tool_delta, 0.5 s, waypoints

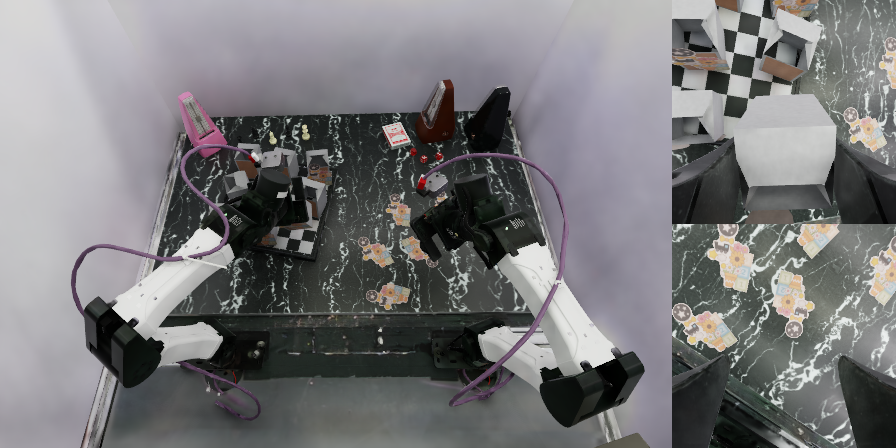R 203 755 386, -34 78 52, 79 -7 61, 88. L -133 744 456, 15 63 76, 98 -19 -3, 62. Camera 956, -3 88 48, 100 3 0

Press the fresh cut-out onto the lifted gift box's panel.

R500500500500500500501 L453494550511480507496
